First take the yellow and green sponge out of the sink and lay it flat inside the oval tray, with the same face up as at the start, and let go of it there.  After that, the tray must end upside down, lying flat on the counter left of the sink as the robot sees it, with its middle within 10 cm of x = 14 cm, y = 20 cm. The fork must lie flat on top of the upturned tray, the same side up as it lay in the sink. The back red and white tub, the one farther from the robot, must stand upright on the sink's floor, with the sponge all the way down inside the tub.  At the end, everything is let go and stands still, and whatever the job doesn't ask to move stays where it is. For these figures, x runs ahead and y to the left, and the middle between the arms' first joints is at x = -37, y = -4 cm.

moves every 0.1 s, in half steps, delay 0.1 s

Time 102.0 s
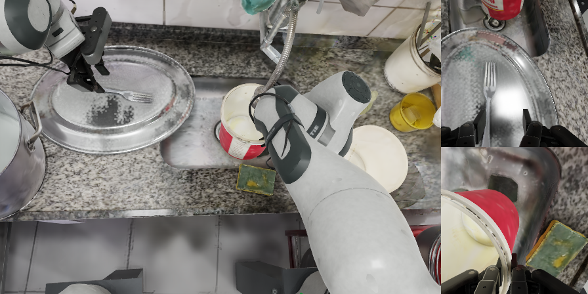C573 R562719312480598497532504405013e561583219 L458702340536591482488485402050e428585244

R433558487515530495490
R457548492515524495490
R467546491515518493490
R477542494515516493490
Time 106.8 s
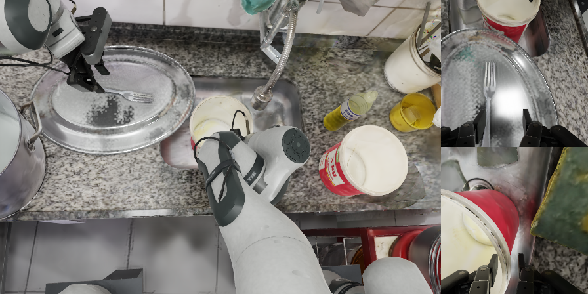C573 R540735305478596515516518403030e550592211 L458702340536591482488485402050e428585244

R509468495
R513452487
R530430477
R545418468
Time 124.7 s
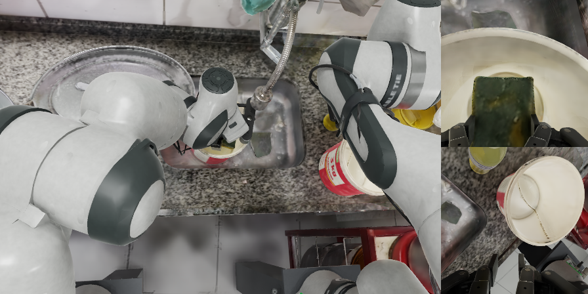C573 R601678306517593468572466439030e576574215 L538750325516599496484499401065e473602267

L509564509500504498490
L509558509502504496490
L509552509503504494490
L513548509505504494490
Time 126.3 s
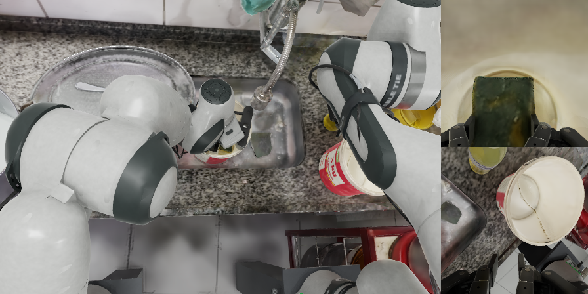C573 R602678306517593468572466439030e576574215 L539764326517599498480501402065e476612272

L504502502
L504494500
L504492498
L502492496
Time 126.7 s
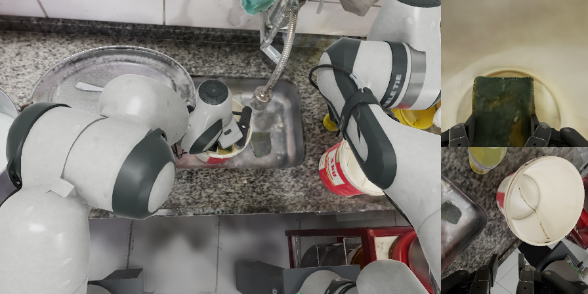C573 R602678306517593468572466439030e576574215 L539765327518598498480501402065e475613273

L498494496
L496496498
L494496497
L494496497
L496496498
L496496498
L496496498500500502515
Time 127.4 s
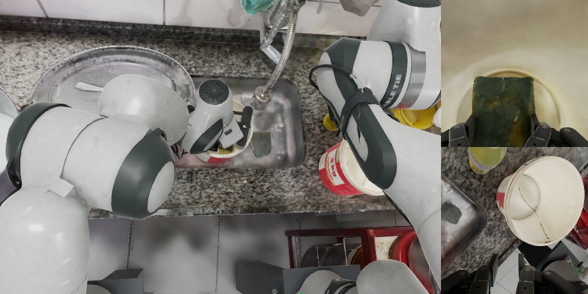C573 R602678306517593468572466439030e576574215 L540765327519598498480501402065e475613273

L496496498500500502515
L496496496500500502515
L496496496500500502508
L494498495
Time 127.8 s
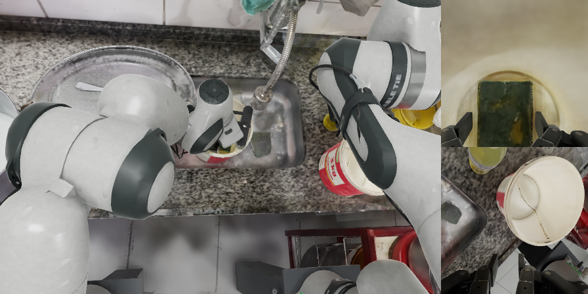C573 R602678306517593468572466439030e576574215 L540765327519598498480502402080e475613273

L495498493
L501492494498500498500
L507484495497498494500
L517462494493496485500
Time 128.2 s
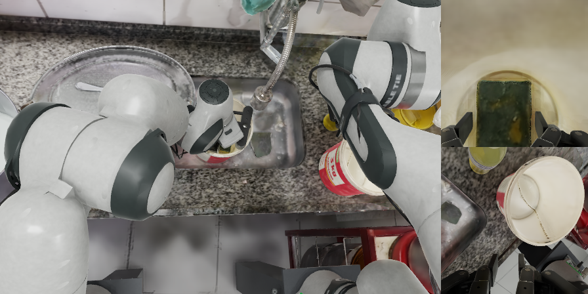C573 R602678306517593468572466439030e576574215 L540764326519598498479502402079e474613273

L523444492490494477500
L521424492489492471500
L513414491489492471500
L503408492489494469500
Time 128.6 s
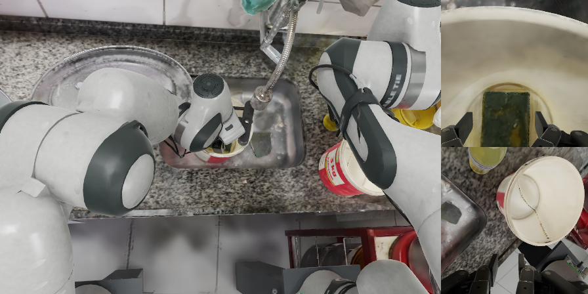C573 R602678306517593468572466439030e576574215 L543756326528596495483500402079e467610273

L497408494489496467500
L486402497492498463500
L476398500492500461500
L464386499495502467500
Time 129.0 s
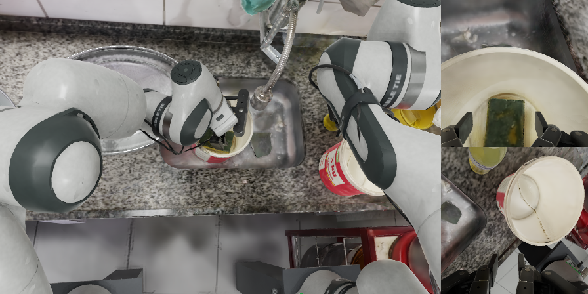C573 R602678306517593468572466439030e576574215 L543743326543590492485498401079e452606271

L458374496497502474500
L454366479501504490500
L451360463504504504500
L447368449508506523500
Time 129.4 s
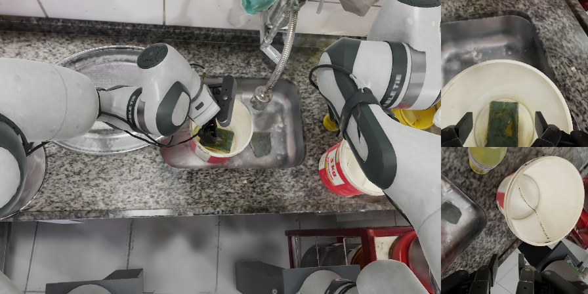C573 R602678306517593468572466439030e576574215 L537726324554584489483498401079e437600264

L442376440510506537500
L443402450512504541500
L447422465510500539500
L459450484509496529500
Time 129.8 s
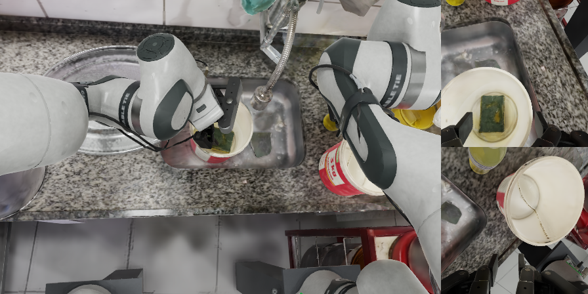C573 R602678306517593468572466439030e576574215 L531710315542590489477499403079e439584249

L474468499506494517500
L487480511503492506500
L497484514502492500500
L504484517500494496500
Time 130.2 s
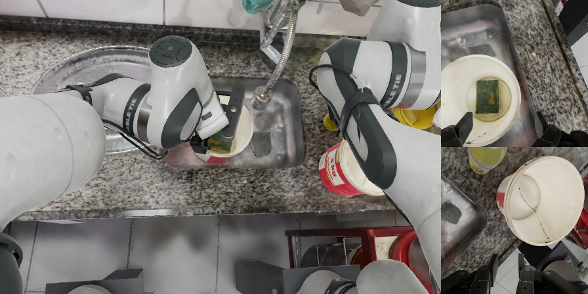C573 R602678306517593468572466439030e576574215 L526707312531595492476499403079e447577239

L508482517501494494500
L510482517501494494500
L511484515
L511488513
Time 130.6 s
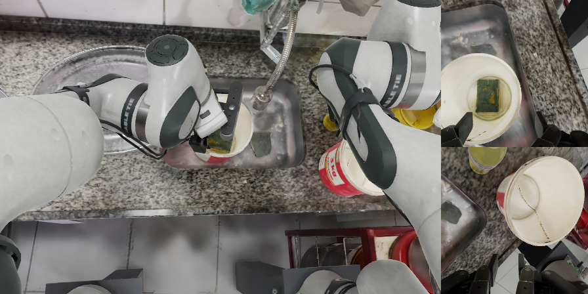C573 R602678306517593468572466439030e576574215 L526706313532594492479499402079e447577239

L507492509
L506496505
hold
hold
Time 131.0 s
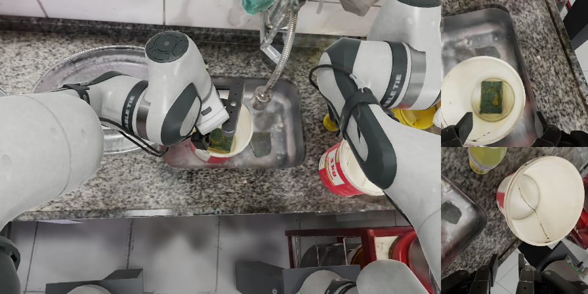C573 R602678306517593468572466439030e576574215 L527704315533594493480500402079e447577239

hold
hold
hold
hold
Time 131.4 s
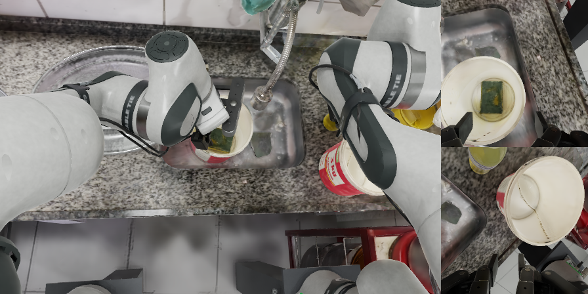C573 R602678306517593468572466439030e576574215 L527704315533594493480500402079e447577239

hold
hold
hold
hold
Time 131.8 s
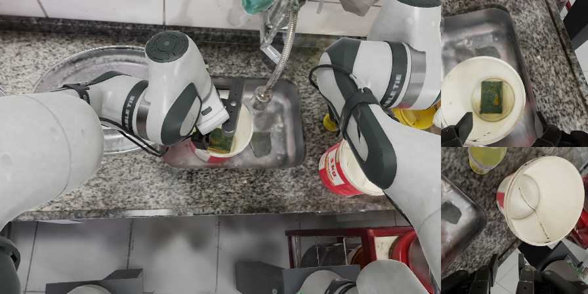C573 R602678306517593468572466439030e576574215 L527704315533594493480500402079e447577239

hold
hold
hold
hold
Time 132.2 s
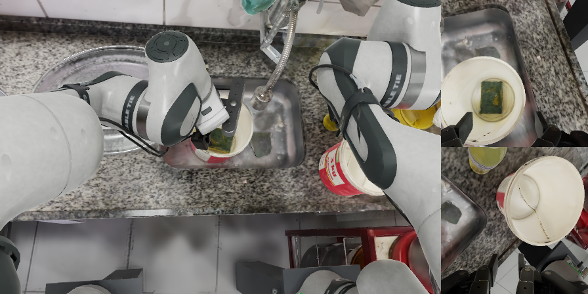C573 R602678306517593468572466439030e576574215 L527704314534594493480500402079e447577239

done
